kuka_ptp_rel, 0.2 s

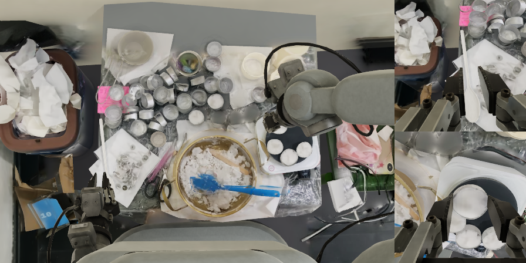R joints -136 -50 62 116 141 -20 36, 322 -186 102, 0 0 -100, 34 -94 0, 40. L joints 126 -70 -17 -131 -17 11 -28, 207 214 100, 71 8 -70, 12 -99 0, 16. Camera 137 -1 1196, 15 0 -99, -1 -100 0

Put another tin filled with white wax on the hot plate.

R: PTP_REL {A1 -1.83, A2 -0.60, A3 -0.07, A4 -0.75, A5 -0.84, A6 1.30, A7 -0.25}
R: GRIP(0.0)
